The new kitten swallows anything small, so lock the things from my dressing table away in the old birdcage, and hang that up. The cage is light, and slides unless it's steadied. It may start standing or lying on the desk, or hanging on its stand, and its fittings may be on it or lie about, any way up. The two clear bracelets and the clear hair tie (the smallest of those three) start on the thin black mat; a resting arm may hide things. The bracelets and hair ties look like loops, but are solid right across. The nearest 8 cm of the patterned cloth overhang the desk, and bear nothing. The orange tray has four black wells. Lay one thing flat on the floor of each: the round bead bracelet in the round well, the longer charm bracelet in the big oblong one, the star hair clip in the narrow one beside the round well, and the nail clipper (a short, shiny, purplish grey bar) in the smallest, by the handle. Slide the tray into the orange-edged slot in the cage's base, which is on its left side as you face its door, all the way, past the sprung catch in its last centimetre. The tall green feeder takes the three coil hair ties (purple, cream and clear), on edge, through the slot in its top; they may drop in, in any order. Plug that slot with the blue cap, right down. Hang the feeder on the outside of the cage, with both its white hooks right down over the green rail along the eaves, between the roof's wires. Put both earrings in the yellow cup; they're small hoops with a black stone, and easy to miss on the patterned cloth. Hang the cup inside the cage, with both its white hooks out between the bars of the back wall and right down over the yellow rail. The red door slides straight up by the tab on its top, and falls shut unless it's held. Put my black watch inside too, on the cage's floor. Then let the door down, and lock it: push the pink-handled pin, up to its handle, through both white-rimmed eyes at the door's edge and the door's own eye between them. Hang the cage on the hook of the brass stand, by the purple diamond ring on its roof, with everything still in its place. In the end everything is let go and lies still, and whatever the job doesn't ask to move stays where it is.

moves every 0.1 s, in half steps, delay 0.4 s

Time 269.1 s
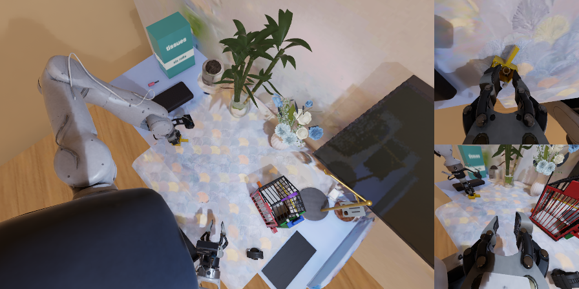C568 R501712259518508598598493483034e501672126 L446746355513599506543500410028e387625350

L477500506504526481500
L474502509504526481500
L473502510503524482500
L480502508501514491500
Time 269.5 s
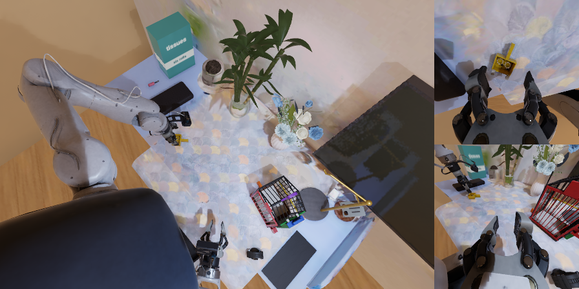C568 R501712259518508598598493483034e501672126 L445739356524597506531498405075e377622344

L484502509503512492500
L489500505504518488500
L481502506504516488500
L481502506504516488500
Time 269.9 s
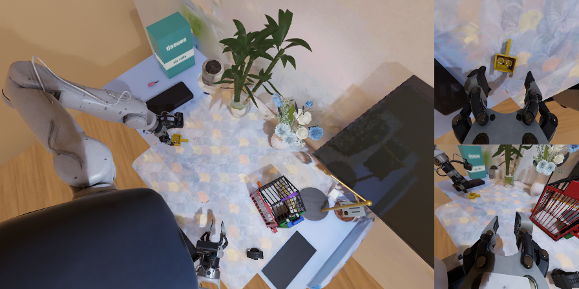C568 R501712259518508598598493483034e501672126 L442739357538592502513497401076e372620340

L481504506504518488500
L487502505502512494500
L490502503
hold
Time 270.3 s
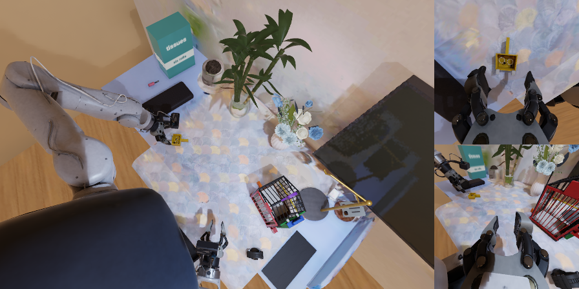C568 R501712259518508598598493483034e501672126 L440739358547588499500499400076e371619339

hold
hold
hold
hold
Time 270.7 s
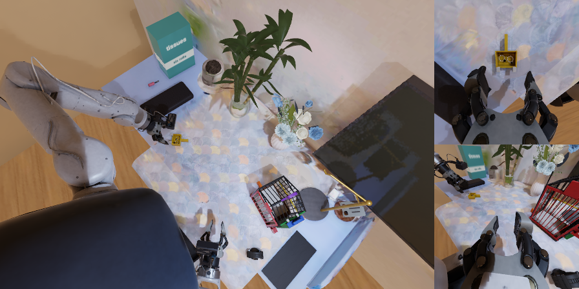C568 R501712259518508598598493483034e501672126 L438739359550586496493500400076e372619339

L510516502
L520534502
L522540496
L518534495
L515528496
L508516499
L506514499
L507516500
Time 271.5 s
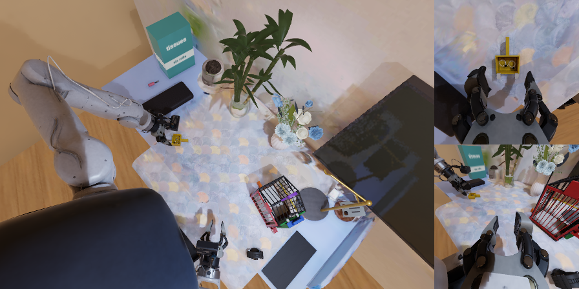C568 R501712259518508598598493483034e501672126 L442745359550586497493500400076e376622344

L508514499
L508514499
L508514499
L507514497
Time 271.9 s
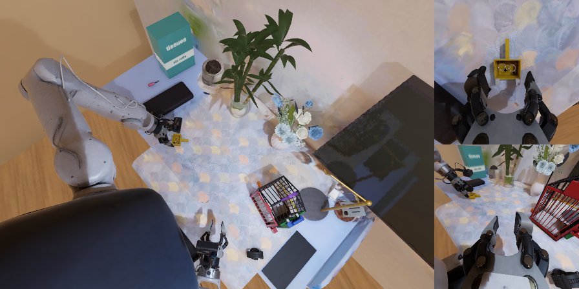C568 R501712259518508598598493483034e501672126 L444749359550586497493500400076e381624347

L504510498
L500506500500500500469
L500502500500500500469
L498502499500500500480
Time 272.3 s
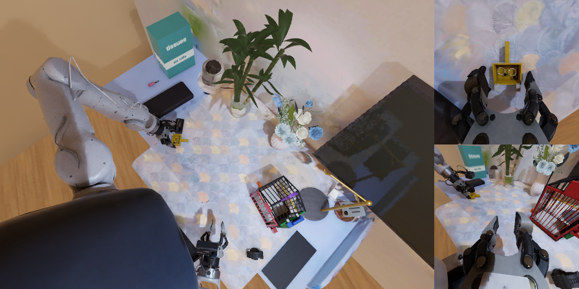C568 R501712259518508598598493483034e501672126 L446752359550586497493500400076e384625349

L498502499500500500486
L498502499500500500486
L498502499499500502486
hold
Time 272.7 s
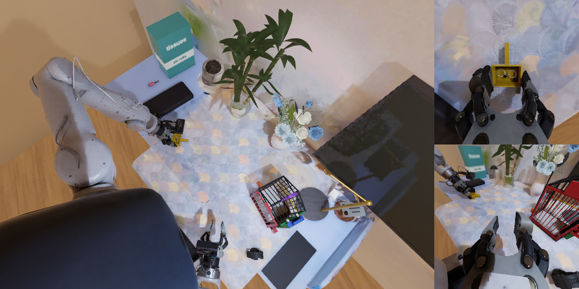C568 R501712259518508598598493483034e501672126 L446752359551586496493500400061e385626350

hold
hold
hold
L500472497
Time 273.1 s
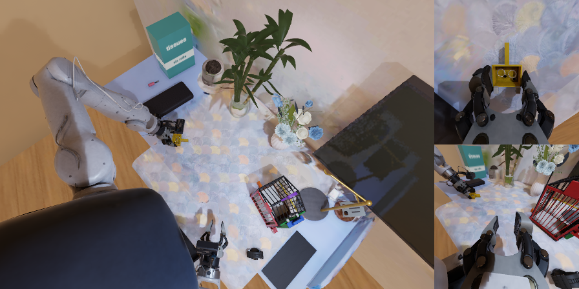C568 R501712259518508598598493483034e501672126 L446752359551586496493500400061e384625349

R500500500498502499500 L502442494500504500490
L513446499
L528462481501514496490
L538470456500528497490
L536476466501522496490
L537478465501522496490
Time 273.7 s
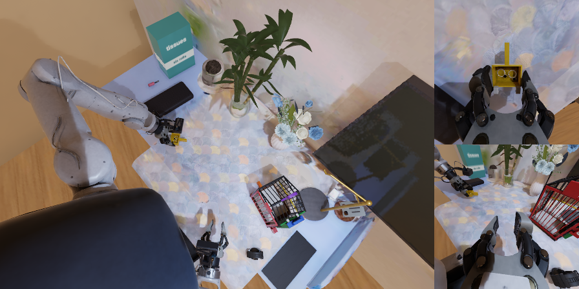C568 R502712258519508598598493482034e501672126 L445746358549587495492499400061e380623346

L540478453501530498490
L536480462500524497490
L536480462500524497490
L540478453501530498490
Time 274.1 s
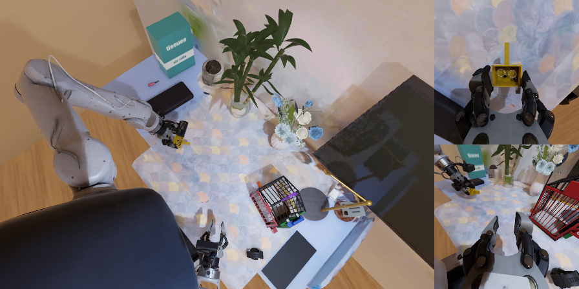C568 R501712258519508598598493482034e501672126 L451741350549586487475500403061e378623345

L538480463501524496490
L535480464501524496490
L540478453500530497490
L538480460500524497490
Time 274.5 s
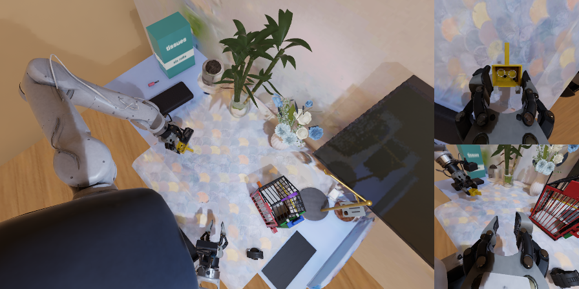C568 R501712258519509598598493482034e501672126 L458738343546586479459500409061e380623346

L535480464501524498490
L538478453501532498490
L536478462501524496490
L535480464500524497490
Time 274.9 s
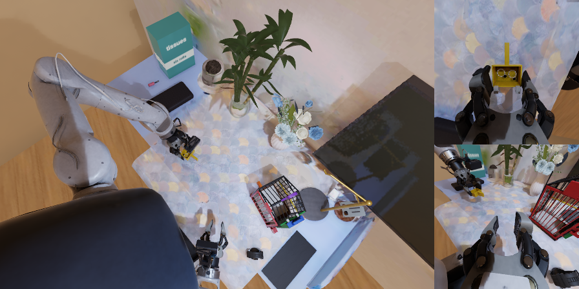C568 R501712258519509598598493482034e501672126 L466734334542585469441500419061e384625349

L539478452500532497490
L537480465501524496490
L534482462500524497490
L538478453501530498490
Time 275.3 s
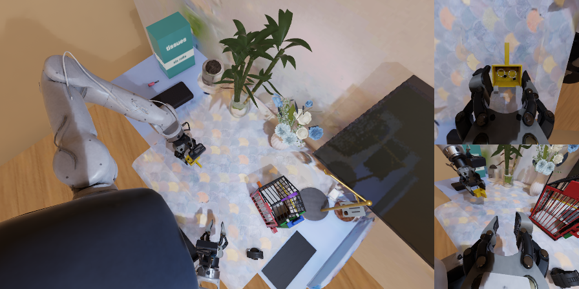C568 R501712258519509598598493482034e501672126 L472731326536585462427500432061e390626352

L535480464502522497490
L535480461500524497490
L539478452500532497490
L537480465501524496490
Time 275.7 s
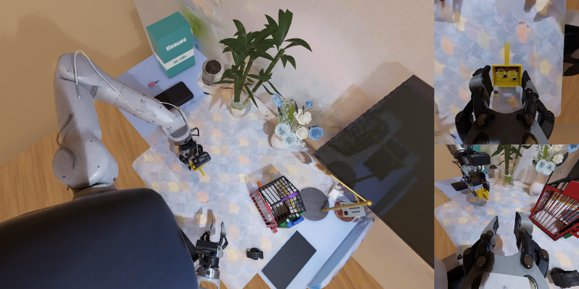C568 R501712258519509598598493482034e501672126 L478728318530585456416501445061e397627355

L534482465501524498490
L537480455501530498490
L534480462500524497490
L532480464500524497490
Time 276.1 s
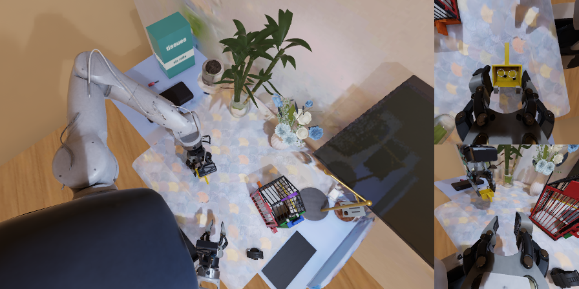C568 R501712258519509598598493482034e501672126 L486723309522585451407503463061e409628357

L539478454500530497490
L535480461500524497490
L531484470501520498490
L529484469501522498490e563478490
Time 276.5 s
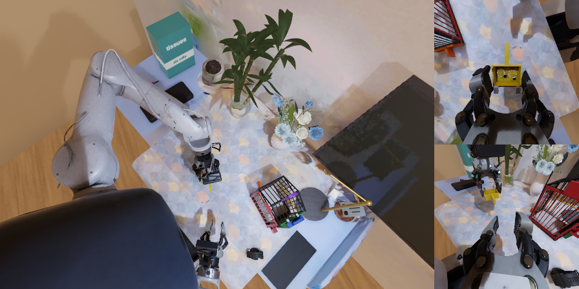C568 R501712258519509598598493482034e501672126 L491721302514585449402503479061e419629358

L531482466500520497490e564474489
L520488478501516498490
L514490483501512498490
L513492485501510498490
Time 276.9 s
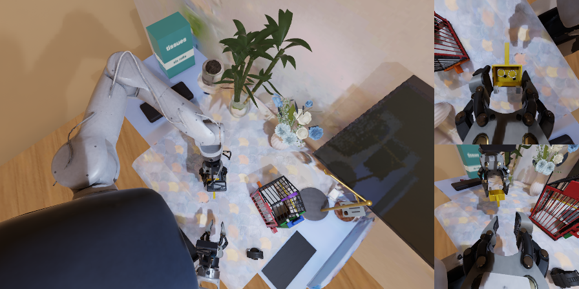C568 R501712258519509598598493482034e501672126 L498717294505585447400504496061e431628357

L515492486501510498490e535474488
L514492488500508500490e534470487
L509494494501508498490
L507496493500506500490
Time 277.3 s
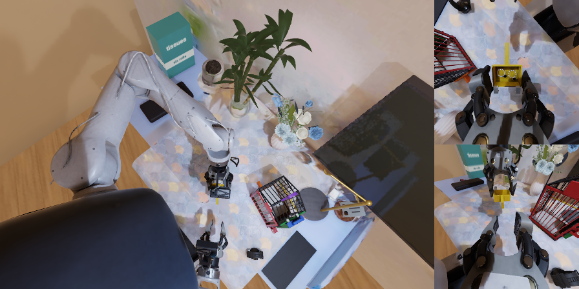C568 R501712258519509598598493482034e501672126 L502715289500585447400504507061e440625355

L507496490500506500490e526478487
L510494490500506500490e528470485
L504496498
hold
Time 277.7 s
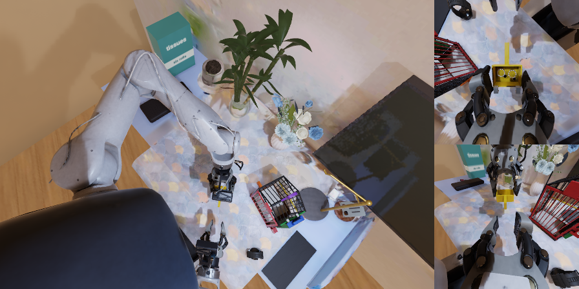C568 R501712258519509598598493482034e501672126 L504714286497585447401505513061e447621353

hold
hold
R504504522
R507508542
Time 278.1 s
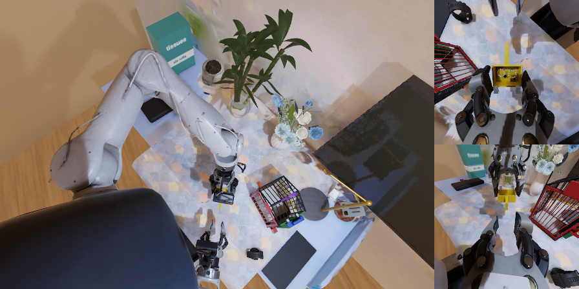C568 R501712258519509598598493482034e501673127 L505714285496585447401505515061e450618351

R508502537
R510498531
R510502531
R510500531502500501500
R506498519
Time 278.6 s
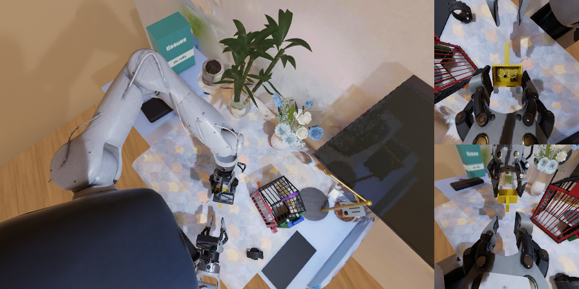C568 R502713264519509598598493482034e501676130 L505713285496585447401505515061e450618351

R507498515
R507502515
R507500517
R507500515
